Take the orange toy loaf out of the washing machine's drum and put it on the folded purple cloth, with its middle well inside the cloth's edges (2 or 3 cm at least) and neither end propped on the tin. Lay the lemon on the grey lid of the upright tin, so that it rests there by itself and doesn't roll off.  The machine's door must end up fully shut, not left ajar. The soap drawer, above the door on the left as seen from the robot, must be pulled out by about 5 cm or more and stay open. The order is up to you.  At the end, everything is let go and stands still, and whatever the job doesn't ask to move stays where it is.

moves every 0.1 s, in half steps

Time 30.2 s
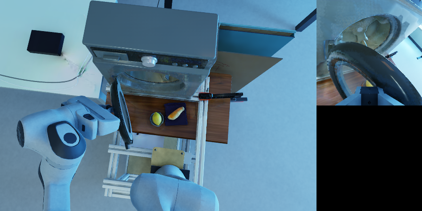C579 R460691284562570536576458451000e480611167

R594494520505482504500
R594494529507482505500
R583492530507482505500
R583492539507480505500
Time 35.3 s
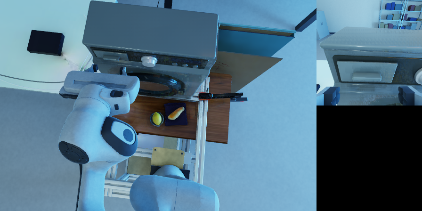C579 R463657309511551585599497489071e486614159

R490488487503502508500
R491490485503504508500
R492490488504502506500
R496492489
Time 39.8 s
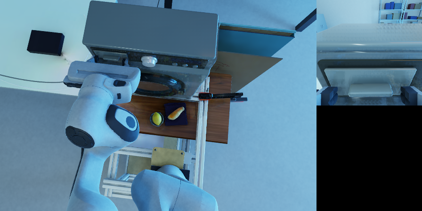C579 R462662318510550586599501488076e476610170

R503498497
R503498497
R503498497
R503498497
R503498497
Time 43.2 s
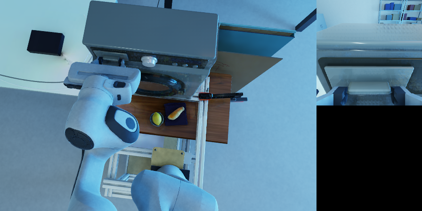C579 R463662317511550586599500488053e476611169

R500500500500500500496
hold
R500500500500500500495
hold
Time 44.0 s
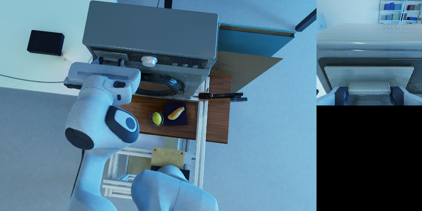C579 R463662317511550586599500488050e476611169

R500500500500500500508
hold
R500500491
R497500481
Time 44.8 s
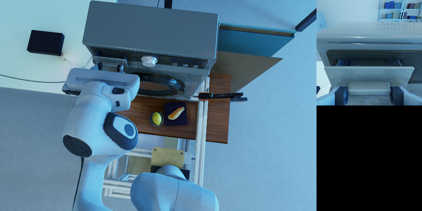C579 R462662311511551585599499488050e481613163

R492500433
R493500438
R493500451
R495500463
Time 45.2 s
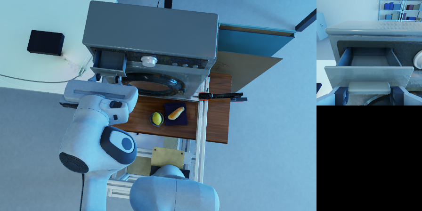C579 R461662303511550586599499488050e488619154

R497500477
R498500486
R499500493501500503524
R500500496499500502524
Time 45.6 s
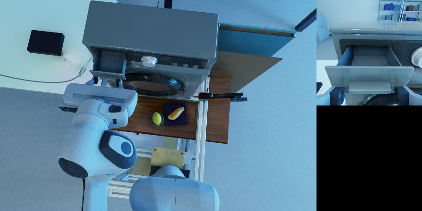C579 R461662301511550586599499488068e490621152

R499500497499500502514
hold
hold
hold
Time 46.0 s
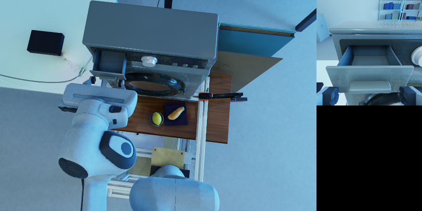C579 R461662301511550586599500488074e490621152

hold
hold
R499488487496500500500
R499476473488500501500
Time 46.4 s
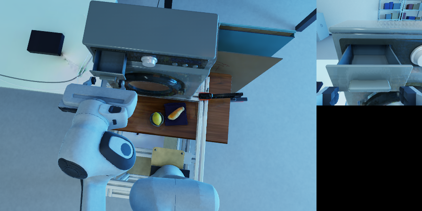C579 R461662300511551585599499487074e492622151

R496464463484498502500
R490454458483498503500
R491464470488498503500
R493476486492498503500
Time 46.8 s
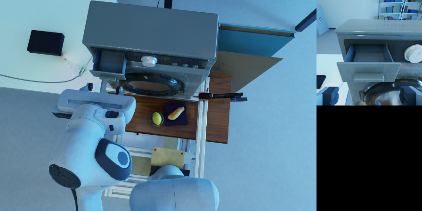C579 R460657294510558581599499488074e501623147

R500488500
R503494508
R503494508
R502494510
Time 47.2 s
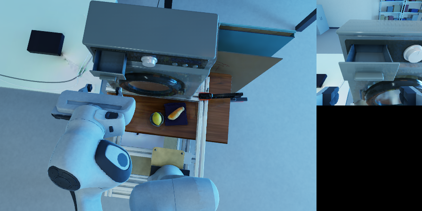C579 R460656293510558581599499488074e503624147

R500496509
R499496508
R497498507
R498500505
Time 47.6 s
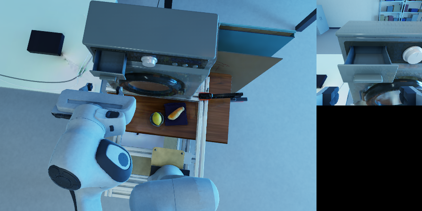C579 R460655294510558581599500488074e503623147

R496502505
R497504503
R497504503
hold
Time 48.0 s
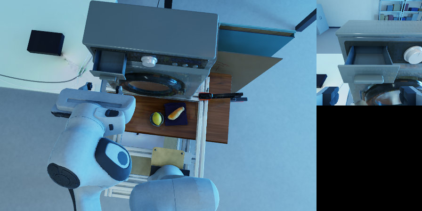C579 R460656294510559580599500488074e502622148

hold
hold
hold
hold
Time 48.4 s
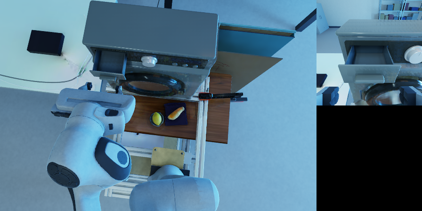C579 R460656294510559580599500488074e502622148

hold
hold
hold
hold
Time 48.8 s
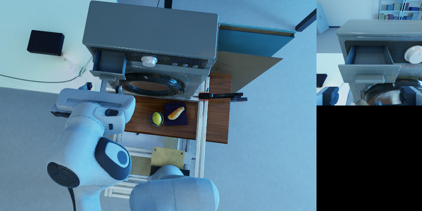C579 R460656294510559580599500488074e502622148

hold
hold
hold
hold
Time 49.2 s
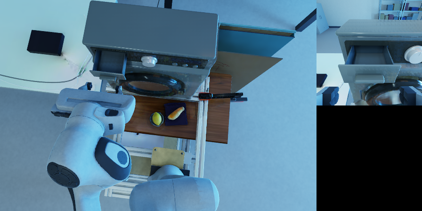C579 R460656294510559580599500488074e502622148

hold
hold
hold
hold
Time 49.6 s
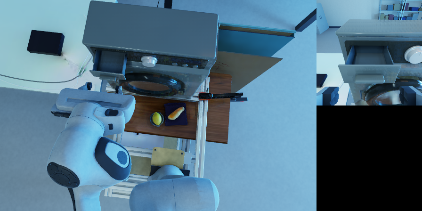C579 R460656294510559580599500488074e502622148

done
